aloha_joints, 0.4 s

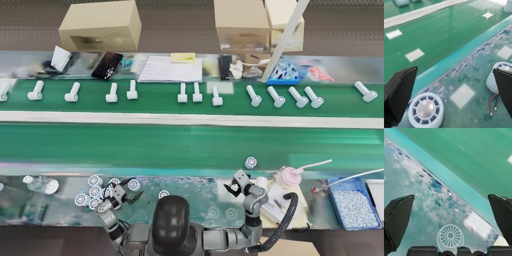R joints -17 -51 -33 -28 -1 66 92, 251 -236 161, 50 52 -69, 69 -72 -5, 82. L joints 3 25 55 -34 -13 40 -87, 198 225 137, 70 -64 -32, -67 -74 1, 82. Camera 28 -44 1109, 46 1 -89, 6 -100 1
[0.060, 0.429, 0.955, -0.597, -0.227, 0.702, -1.525, 1.00, -0.291, -0.895, -0.576, -0.485, -0.017, 1.146, 1.604, 1.00]

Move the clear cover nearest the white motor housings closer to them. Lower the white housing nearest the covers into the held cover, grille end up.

[0.150, 0.532, 0.732, -0.549, -0.302, 0.492, -1.550, 1.00, 0.243, -0.794, -0.818, -0.706, 0.261, 0.706, 1.604, 1.00]
